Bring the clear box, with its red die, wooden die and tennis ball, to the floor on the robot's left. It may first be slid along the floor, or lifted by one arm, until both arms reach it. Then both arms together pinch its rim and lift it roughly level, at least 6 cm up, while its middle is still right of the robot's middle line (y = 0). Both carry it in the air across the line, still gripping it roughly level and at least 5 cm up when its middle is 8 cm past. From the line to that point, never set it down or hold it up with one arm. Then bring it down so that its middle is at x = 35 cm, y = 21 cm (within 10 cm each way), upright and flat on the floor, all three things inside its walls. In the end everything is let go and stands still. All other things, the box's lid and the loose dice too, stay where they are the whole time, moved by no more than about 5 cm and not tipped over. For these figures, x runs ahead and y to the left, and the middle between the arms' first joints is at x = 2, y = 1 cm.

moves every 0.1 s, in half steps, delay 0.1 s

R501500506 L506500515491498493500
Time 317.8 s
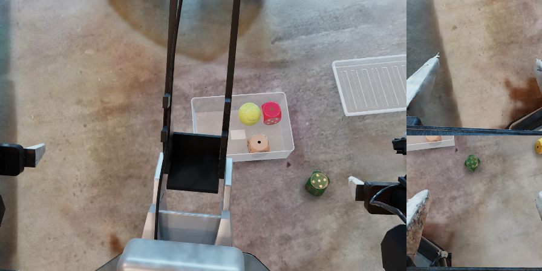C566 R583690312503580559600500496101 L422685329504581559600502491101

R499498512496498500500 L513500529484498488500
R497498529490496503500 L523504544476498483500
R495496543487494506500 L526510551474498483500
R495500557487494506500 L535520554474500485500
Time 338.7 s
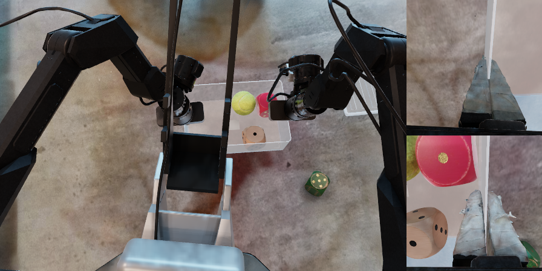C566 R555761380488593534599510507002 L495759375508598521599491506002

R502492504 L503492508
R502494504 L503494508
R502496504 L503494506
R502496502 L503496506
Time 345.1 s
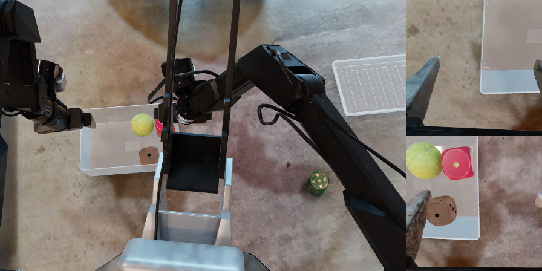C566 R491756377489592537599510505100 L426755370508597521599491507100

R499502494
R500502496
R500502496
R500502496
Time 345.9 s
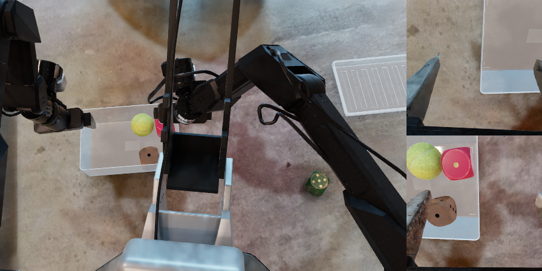C566 R491756377489592537599510505100 L426755370508597521599491507100

R499502494
R500502496
R500502496
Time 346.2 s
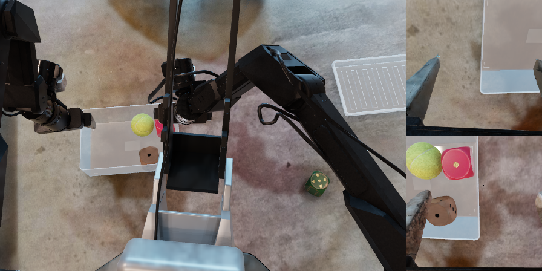C566 R491756377489592537599510505100 L426755370508597521599491507100

done
